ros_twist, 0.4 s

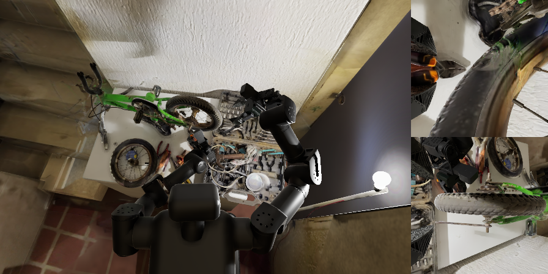R 537 -161 356, 17 63 -76, 97 -25 1, 70. L 565 48 25, 70 40 -59, 51 -86 1, 41. Camera 5 -49 1309, 39 1 -92, 1 -100 -1

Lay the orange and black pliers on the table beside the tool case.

right_twist: {linear: {x: 0.000, y: 0.000, z: 0.000}, angular: {x: 0.00, y: 0.00, z: 0.00}}
right_gripper: {position: 0.070}
left_twist: {linear: {x: -0.002, y: -0.001, z: -0.001}, angular: {x: 0.01, y: 0.01, z: 0.01}}
left_gripper: {position: 0.066}
